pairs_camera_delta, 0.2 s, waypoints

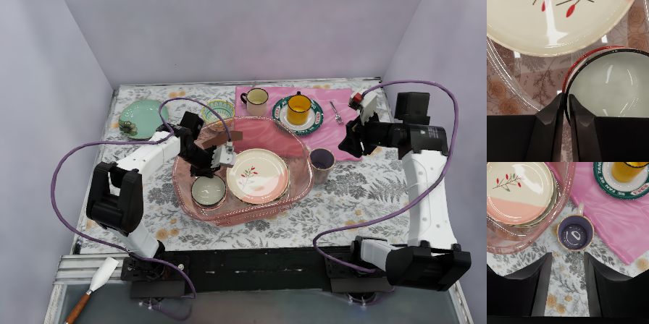R 277 -58 842, -57 -17 80, 70 -62 36, 33. L -102 41 1014, 57 44 69, -8 87 -49, 5. Camera 982, -2 -51 -86

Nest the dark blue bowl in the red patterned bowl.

R: position x=+0 y=+0 z=+0 rotation rx=+0.3 ry=+0.4 rz=+0.3 grip=+1 | L: position x=+0 y=-2 z=-1 rotation rx=+0.9 ry=+0.0 rz=-0.5 grip=+16
